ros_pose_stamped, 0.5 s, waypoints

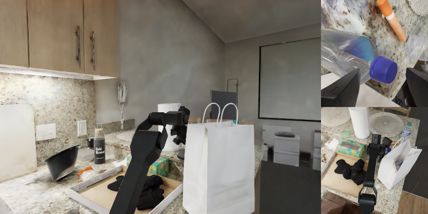R 613 68 192, 69 -28 -67, 62 -26 74, 45. Camera -148 -246 443, 81 58 -6, 58 -81 -1
pose: {position: {x: 0.6131, y: 0.0680, z: 0.1917}, orientation: {x: 0.758, y: 0.509, z: 0.229, w: 0.336}}
gripper: {position: 0.0451}

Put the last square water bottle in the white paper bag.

pose: {position: {x: 0.6240, y: 0.0530, z: 0.1729}, orientation: {x: 0.762, y: 0.504, z: 0.223, w: 0.340}}
gripper: {position: 0.0457}
